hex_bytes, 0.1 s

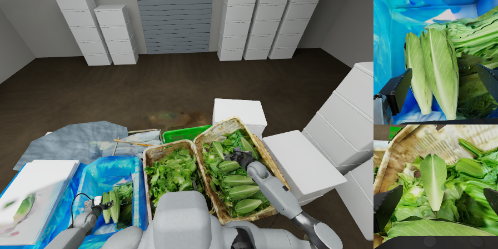R 291 981 634, -24 59 77, 95 -1 30, 100. L -574 1155 344, -13 83 54, 97 1 23, 79. Camera 1616, -1 73 68, 100 2 0

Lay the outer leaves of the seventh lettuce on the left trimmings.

8008008008008008000008088127D87DD81F809361
